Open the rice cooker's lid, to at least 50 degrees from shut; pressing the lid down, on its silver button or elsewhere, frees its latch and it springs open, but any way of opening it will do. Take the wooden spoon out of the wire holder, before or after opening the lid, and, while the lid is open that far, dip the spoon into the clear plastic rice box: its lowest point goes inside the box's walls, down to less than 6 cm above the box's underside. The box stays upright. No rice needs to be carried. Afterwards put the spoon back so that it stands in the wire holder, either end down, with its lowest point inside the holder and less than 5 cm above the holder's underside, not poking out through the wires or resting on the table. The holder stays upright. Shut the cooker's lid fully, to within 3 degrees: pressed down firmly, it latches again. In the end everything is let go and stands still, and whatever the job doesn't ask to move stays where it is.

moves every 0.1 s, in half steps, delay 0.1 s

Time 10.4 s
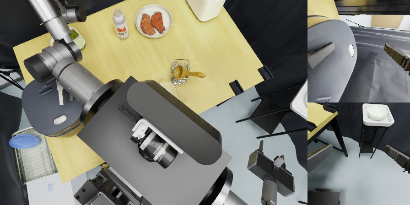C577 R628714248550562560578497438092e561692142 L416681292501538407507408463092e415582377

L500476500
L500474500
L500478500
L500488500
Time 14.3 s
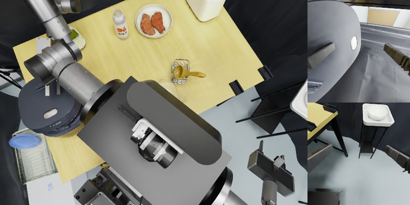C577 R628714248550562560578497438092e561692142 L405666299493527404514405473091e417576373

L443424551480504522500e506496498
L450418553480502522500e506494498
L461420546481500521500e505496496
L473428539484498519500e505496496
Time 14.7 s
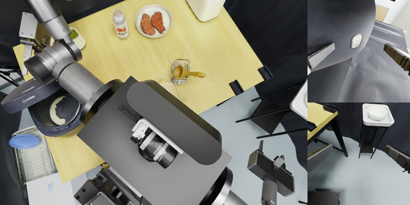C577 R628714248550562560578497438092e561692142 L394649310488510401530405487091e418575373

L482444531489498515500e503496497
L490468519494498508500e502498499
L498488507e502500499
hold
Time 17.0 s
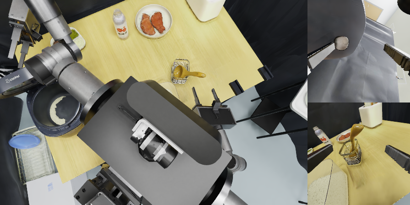C577 R554701312484533593594534504092e540703180 L391641314489504401537407492091e418575372

R479524578e487500558
R467522594e484496571
R460514586e485494565
R470506557e491494542
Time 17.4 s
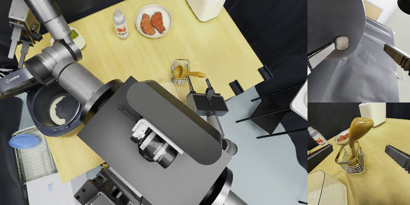C577 R547706330485533593593535503092e538702192 L391641314489504401537407492091e418575372

R487500522e496498517
hold
hold
hold
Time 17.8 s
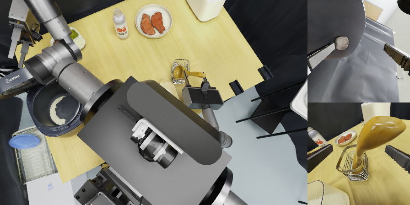C577 R545706333485533593593535503092e537702196 L391641314489504401537407492091e418575372

hold
R503500500500500500460
R506502500500500500460
R506502500500500500460
R503502500500500500460
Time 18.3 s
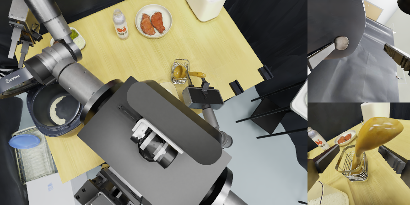C577 R546706333485532593594535503056e537702196 L391641314489504401537407492091e418575372

R500500500500500500460
R500500500500500500460
R500500500500500500470
R500500500500500500483
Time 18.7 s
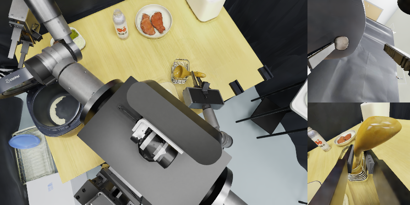C577 R546706333485533593593536503013e537702196 L391641314489504401537407492091e418575372

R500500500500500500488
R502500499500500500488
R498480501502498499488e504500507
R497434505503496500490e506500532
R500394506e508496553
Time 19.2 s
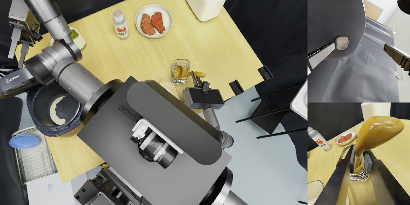C577 R546702333483533593593536504013e538702199 L391641314489504401537407492091e418575372

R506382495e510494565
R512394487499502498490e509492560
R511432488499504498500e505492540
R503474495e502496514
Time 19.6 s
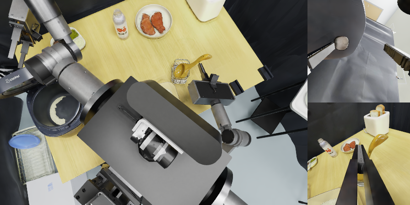C577 R548679332485532594593535503000e539701209 L391641314489504401537407492091e418575372

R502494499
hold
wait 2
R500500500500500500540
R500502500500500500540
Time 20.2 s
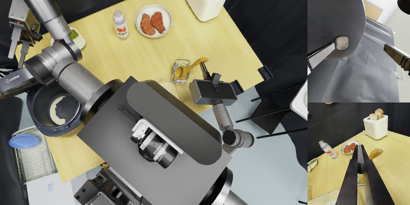C577 R548678332485532593593535503009e540701211 L391641314489504401537407492091e418575372

R500500500500500500540
R500500500500500500540
R500500500500500500540
R500500500500500500540
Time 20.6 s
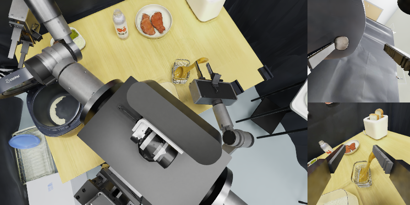C577 R548678332485532593593535503061e540701211 L391641314489504401537407492091e418575372

R500500500500500500531
R500500500500500500518
hold
hold
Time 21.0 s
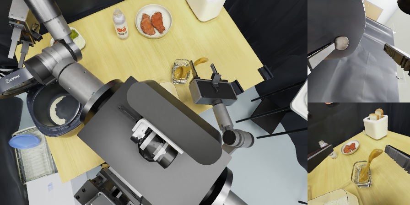C577 R548678332485532593593535503092e539701210 L391641314489504401537407492091e418575372

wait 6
R503526500496506501500e490500485
R507580499488516502500e473498455
R504614492484520500500e461496436
R500594487487516498500e469494448
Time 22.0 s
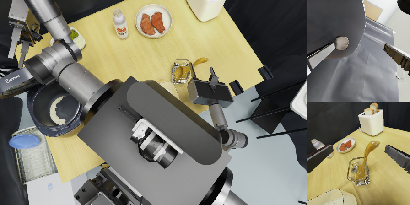C577 R549692331494538592593536491092e536700205 L391641314489504401537407492091e418575372

R496540493494506500500e486496478
R499508498
hold
hold
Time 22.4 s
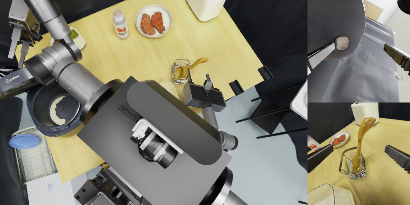C577 R548699330496542591593535488092e534700201 L391641314489504401537407492091e418575372

hold
R500510518e505500512
R499530561e516502541
R497542589e525500560
R498530572e521498550
R499510530e510500521
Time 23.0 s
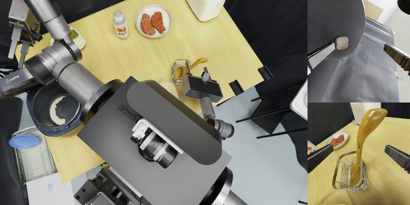C577 R548706344496542591593535488092e536700208 L391641314489504401537407492091e418575372

R501500507
hold
hold
hold
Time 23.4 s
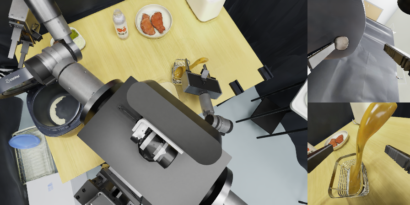C577 R548706345496542591593535488092e538700210 L391641314489504401537407492091e418575372

R502502499500500500460
R502502499500500500460
R500500500500500500460
R500500500500500500460
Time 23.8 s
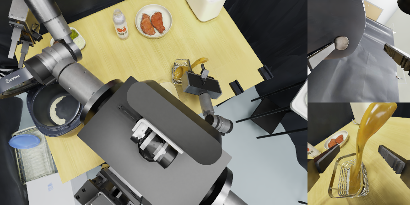C577 R548706345496542591593535488055e538700210 L391641314489504401537407492091e418575372

R500500500500500500460
R500500500500500500460
R500500500500500500471
R500500500500500500484
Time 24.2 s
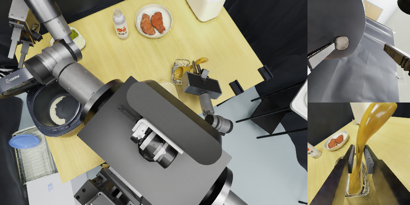C577 R548706345496542591593536487012e538700210 L391641314489504401537407492091e418575372

R500500500500500500489
R500500500500500500489
R501486502500500500489e504500507
R500452506501498502490e518500527
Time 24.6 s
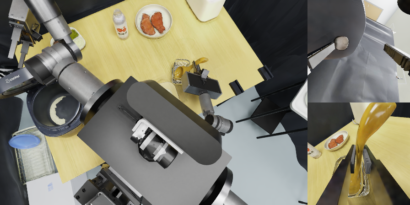C577 R548706345496542591593535488012e539700212 L391641314489504401537407492091e418575372

R500416506e534500547
R500394500e543496560
R502396493e543492563
R504416486e537490553
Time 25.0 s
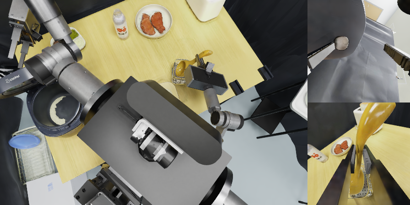C577 R548688345495541591592536488011e545700219 L391641314489504401537407492091e418575372

R502446487500502497490e524492535
R500480494e507496515
R500496500
hold
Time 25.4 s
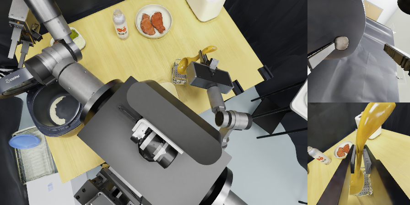C577 R549678344497541591593535487011e549699226 L391641314489504401537407492091e418575372

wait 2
R490496495498496501490e505500503
R460484481498486504490e517500511
R425474461497472505490e531500515
R400472438494462505490e541498523
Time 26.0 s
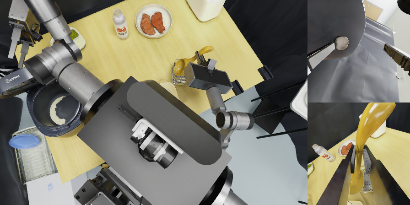C577 R540675339485542589593537497011e553698228 L391641314489504401537407492091e418575372

R394480414490456501490e548496525
R399492399489454493490e550494526
R419506395490458488490e546494521
R444516409490468488490e537494516
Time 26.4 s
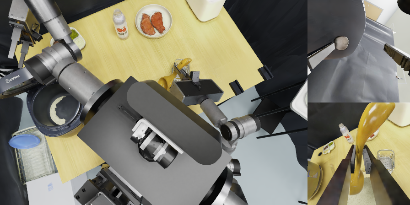C577 R518673318459550576590535525011e561697233 L391641314489504401537407492091e418575372

R469512442494480492490e522496510
R492506481499492496490e508498504
hold
hold
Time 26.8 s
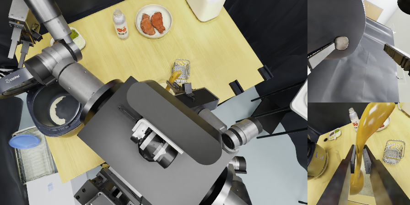C577 R515675311455554571589533532011e566697234 L391641314489504401537407492091e418575372

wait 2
R501510502e501506492
R501538507e508520467
R502570512e518536438
R502592506e521542417
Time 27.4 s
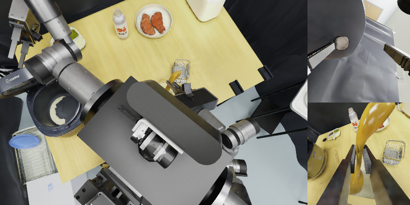C577 R515679312455553572589532532011e567700229 L391641314489504401537407492091e418575372

R500600494e521540407
R500590487e516530416
R498560488e509516445
R500524494e502506480
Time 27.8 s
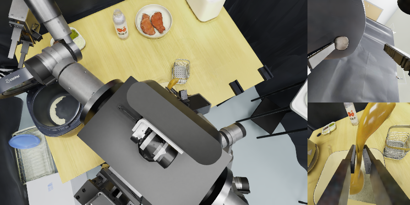C577 R515700311455554571589532532011e571707212 L391641314489504401537407492091e418575372

R502504499
hold
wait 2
R500488503e496496514
R502456509e492488543
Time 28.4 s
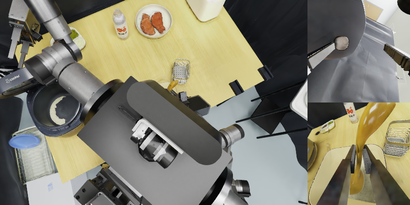C577 R515700311455554571589532532011e571707212 L391641314489504401537407492091e418575372

R502422512e487474574
R501402507e482464591
R497402497e480456591
R495420491e481460574
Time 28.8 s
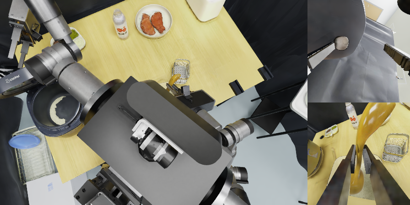C577 R515684312455554571589533532011e568702225 L391641314489504401537407492091e418575372

R496448493e487472547
R497480497e496488519
R499496498
hold
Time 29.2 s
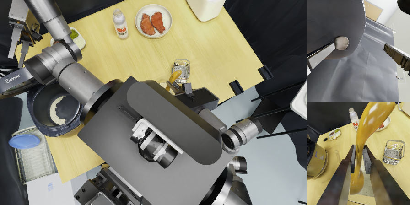C577 R515675311455554571589533532011e565697234 L391641314489504401537407492091e418575372

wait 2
R506496513500504503490e494500500
R523488546504516507490e482502494
R550484581509530511490e470506486
R577488600512540511490e461508478
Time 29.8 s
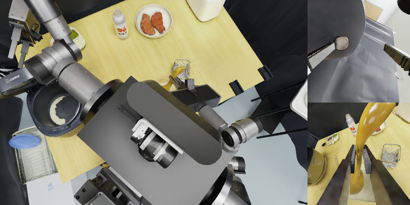C577 R521672321462549578591535522011e562697233 L391641314489504401537407492091e418575372

R598500603512546508490e454506476
R610514593510546502490e452504475
R607524572506540498490e456502479
R587526547505532496490e466500482
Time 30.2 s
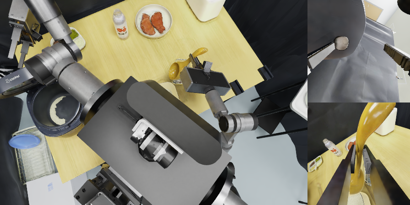C577 R543674341489542590593537494011e554698229 L391641314489504401537407492091e418575372

R552520524502518496490e480500488
R519508507500506497490e492500496
hold
hold
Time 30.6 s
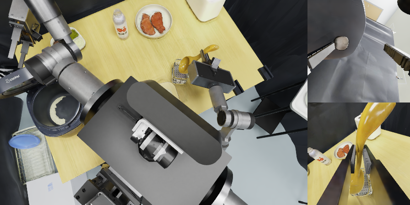C577 R550677344497541591593536487011e550698226 L391641314489504401537407492091e418575372

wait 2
R500510503e494502492
R496540511500498500490e481506474
R494574515e466510453
R493598511e456510438
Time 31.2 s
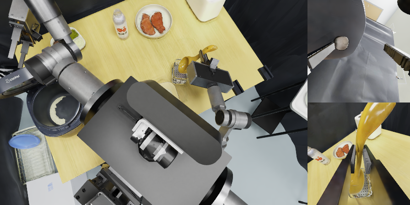C577 R549684346496540591593535488011e546699222 L391641314489504401537407492091e418575372

R496606501e453506435
R496596493e459502443
R496564493498502501490e475500464
R499526496e490500485
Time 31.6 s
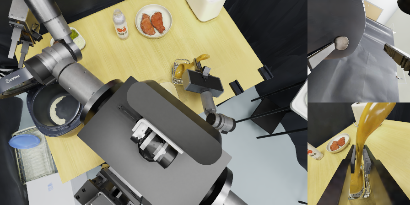C577 R548705345496542591593535488011e538700212 L391641314489504401537407492091e418575372

hold
hold
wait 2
R500500500500500500540
R500502500500500500540
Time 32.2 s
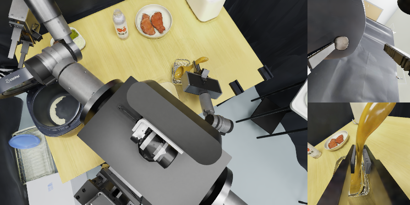C577 R548706345496542591593535487019e537700210 L391641314489504401537407492091e418575372

R500502500500500500540
R500502500500500500540
R500500500500500500540
R500500500500500500533
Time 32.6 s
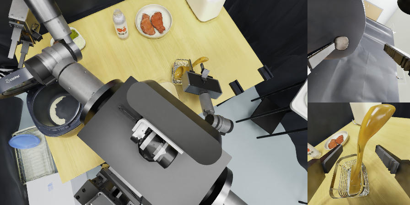C577 R548705345496542591593535487071e537700210 L391641314489504401537407492091e418575372

R500500500500500500520
R500502500500500500507
hold
hold
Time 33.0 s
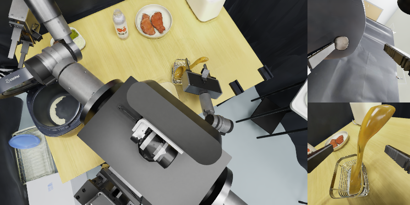C577 R548705345497542591593535487091e537700209 L391641314489504401537407492091e418575372

R501494489e498500491
R505482459e491504471
R511468426501502502500e486504449
R507460403e481504435
R502458397e480500433
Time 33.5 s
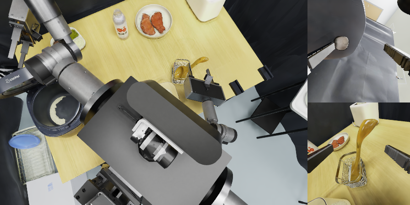C577 R550698331497540591592536487091e535700201 L391641314489504401537407492091e418575372

R498458410e484496443
R497476440499498498500e489496462
R498494479e497498487
hold
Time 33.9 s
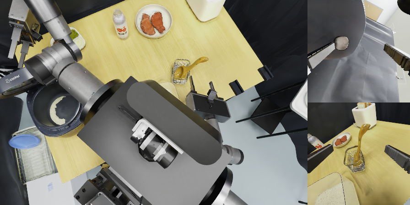C577 R549691318497540592593535488091e532700192 L391641314489504401537407492091e418575372

hold
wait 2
L502506496502500499500e502498499
L507526486506502495500e500500500
L514550473511502488500e497502500
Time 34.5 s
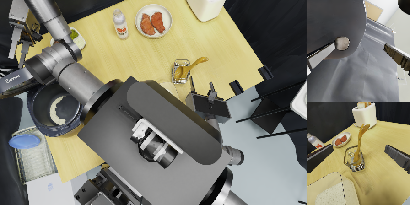C577 R550691318497540591593535488091e532700192 L391643313488506401536407490091e418575372

L525566461514500483500e496504501
L536578456517500480500e494504502
L547582453520500478500e494504502
L557580449520496478500e494504502
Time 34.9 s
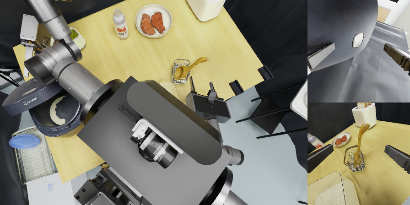C577 R549691318497540591593535488091e532700192 L399660304490520403523405478091e418576373

L564570451519494479500e494504502
L563558457519494482500e496502501
L557546465516494484500e496502501
L545534475512496490500e496502501
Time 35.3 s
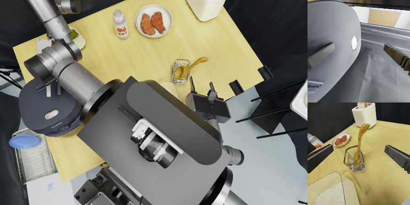C577 R549691318497540591593535488091e532700192 L412673295498535406511407465091e417576373

L525518487508498494500e497500500
L509506495e500500500
hold
hold
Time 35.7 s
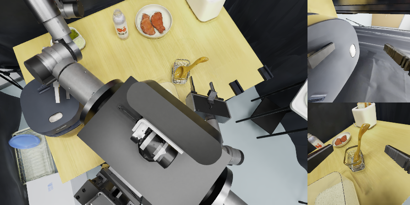C577 R549691318497540591593535488091e532700192 L415676293500538408508408462091e416577373

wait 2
L500506500
L500512500
L500514500
L500514497
